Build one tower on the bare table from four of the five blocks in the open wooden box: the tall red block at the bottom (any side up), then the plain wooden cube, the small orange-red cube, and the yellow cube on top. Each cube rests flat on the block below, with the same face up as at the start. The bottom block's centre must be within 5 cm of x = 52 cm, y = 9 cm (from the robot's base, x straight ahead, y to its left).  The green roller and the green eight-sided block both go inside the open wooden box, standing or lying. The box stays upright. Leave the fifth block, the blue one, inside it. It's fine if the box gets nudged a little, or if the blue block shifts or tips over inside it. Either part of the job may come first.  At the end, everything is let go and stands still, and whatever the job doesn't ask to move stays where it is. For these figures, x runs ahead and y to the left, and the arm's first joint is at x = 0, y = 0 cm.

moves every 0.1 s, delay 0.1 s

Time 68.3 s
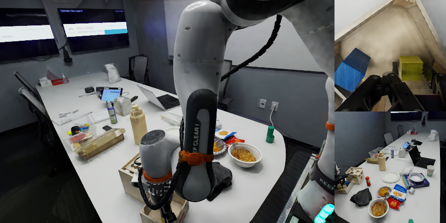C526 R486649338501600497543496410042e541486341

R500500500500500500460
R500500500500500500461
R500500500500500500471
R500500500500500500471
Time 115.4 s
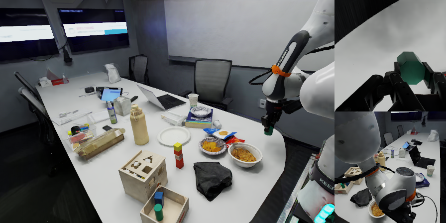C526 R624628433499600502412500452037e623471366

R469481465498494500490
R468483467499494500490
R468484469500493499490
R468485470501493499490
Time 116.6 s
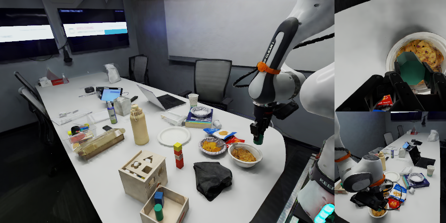C526 R596620407500600498418498442037e604459349

R473492488503494500490
R472492488503494500490
R470492487503494500490
R464493484503493500490
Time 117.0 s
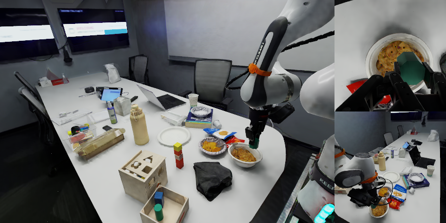C526 R587620400499600497420498440037e597458343

R471493490503494500490
R469493489504493500490
R466494487503494500490
R460495483503493500490
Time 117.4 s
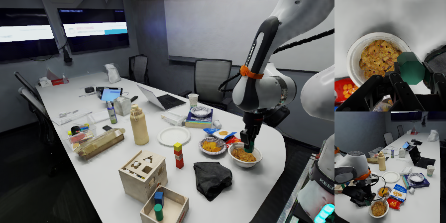C526 R578619393500600498422499437037e591457338

R467495489503494501490
R465495488503495501490
R462495486502496501490
R455496482502496501490
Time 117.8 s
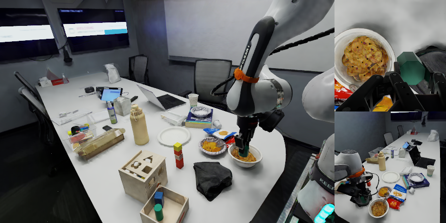C526 R569619386501600499427500432037e588457333

R462496487502497501490
R461496485502497501490
R459496483502497502490
R453497480501496502490
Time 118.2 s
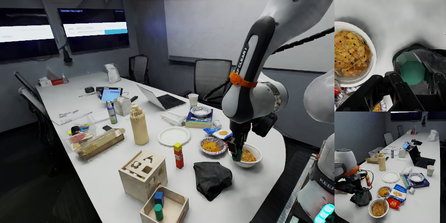C526 R560619381501600499429500430037e586457330

R459497485501497502490
R456496485501497502490
R452496485501496502490
R445496481501495503490
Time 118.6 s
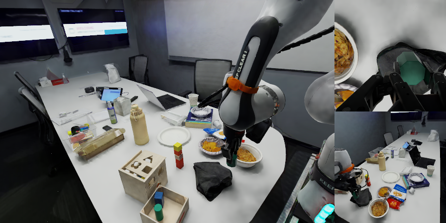C526 R553619375502600500431501428037e584457328

R453497485501496503490
R451498484500497504490
R448498483499497504490
R441499479498497505490
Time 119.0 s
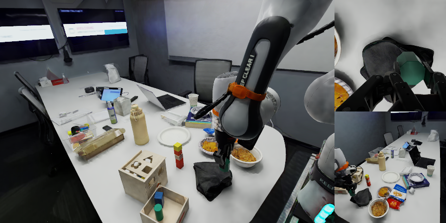C526 R544619369504600503434505425037e583458327

R447498484497498506490
R444498482496498506490e512506557
R440498479495498506490
R437499475495498505490
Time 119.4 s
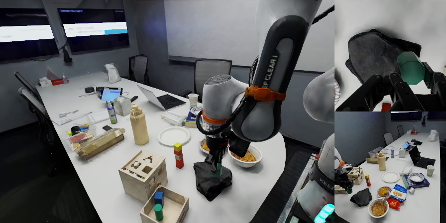C526 R533619364502600504438505422037e584458336

R449500481496499503490
R450501482497498501490
R450502483498498501490
R445503481498497500490
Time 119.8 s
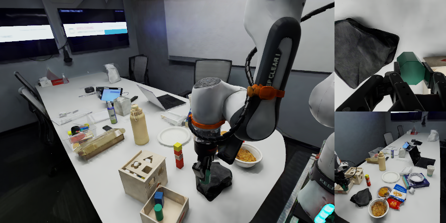C526 R523619357500600503440502420037e583460343

R455503486498498500490
R454505486497498500490
R452507485498497500490
R447508483498497500490
